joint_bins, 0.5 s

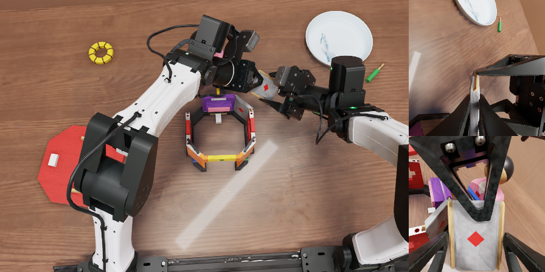R joints 2 99 45 13 -49 -51, 395 -109 115, 51 75 -42, 86 -42 29, 61. L joints -28 119 90 -26 37 -13, 408 -80 134, 12 -77 -63, -50 -59 63, 9. Camera 30 52 850, 33 0 -94, -6 -100 -2

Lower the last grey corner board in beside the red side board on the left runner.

128 128 128 128 128 128 230 129 128 128 126 130 129 0
